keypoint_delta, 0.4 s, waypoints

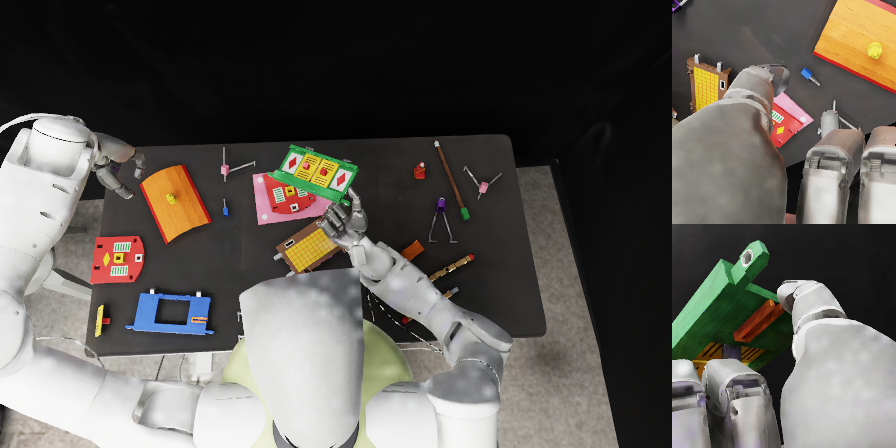R 18 962 426, -15 -93 34, 85 -29 -43, 48, tips -45 -64 203, -43 -122 201, -20 -74 103, 1 -77 96, 20 -84 87. L -423 897 405, -3 96 -28, -4 28 96, 41, tips -47 69 201, -46 119 201, -20 74 102, 0 76 96, 18 82 86. Camera 1217, 1 94 33, 100 -1 0

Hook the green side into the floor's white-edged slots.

R475498478561508525483538573t500500500m500500500 L500500500500499496500502504t500500500i500501500
